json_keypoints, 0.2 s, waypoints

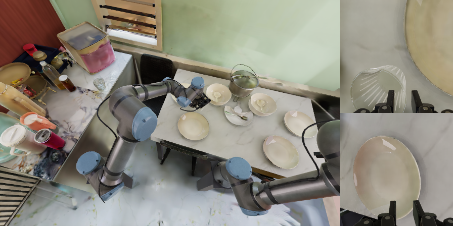R 107 -914 149, 21 49 -85, -28 -80 -53, 25. L 477 -226 83, 12 -17 -98, -58 78 -21, 25. Camera -174 -13 1019, 52 -1 -85, 3 -100 3
{"right": {"points": [81.6, -972.0, 250.7, 113.0, -895.5, 160.9, 100.4, -931.8, 137.0]}, "left": {"points": [462.5, -206.3, 200.1, 464.2, -208.7, 78.0, 490.7, -244.3, 87.5]}}

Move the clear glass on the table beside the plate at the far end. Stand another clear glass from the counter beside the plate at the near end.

{"right": {"points": [120.8, -937.1, 255.3, 148.4, -861.3, 163.6, 137.7, -899.0, 140.5]}, "left": {"points": [460.4, -203.1, 218.4, 462.2, -205.5, 96.3, 488.4, -241.2, 105.7]}}
